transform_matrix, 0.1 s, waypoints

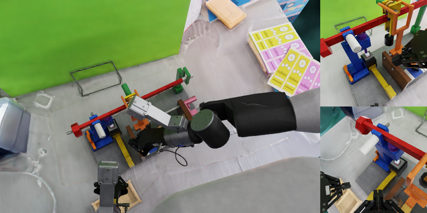R 310 80 130, 25 68 -68, 76 -58 -30, 0. L 250 159 92, 69 -16 -71, -33 -94 -11, 0. Camera 117 64 928, 32 -11 -94, -32 -95 0
right matrix: 0.605 0.755 0.252 0.310 0.441 -0.581 0.684 0.080 0.663 -0.303 -0.684 0.130; gripper: 0.000
left matrix: 0.641 -0.335 0.690 0.250 -0.313 -0.936 -0.163 0.159 0.700 -0.112 -0.705 0.092; gripper: 0.000

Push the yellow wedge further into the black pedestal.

right matrix: 0.587 0.793 0.163 0.309 0.485 -0.506 0.714 0.071 0.648 -0.340 -0.681 0.129
left matrix: 0.602 -0.332 0.726 0.235 -0.343 -0.929 -0.140 0.121 0.721 -0.165 -0.673 0.064
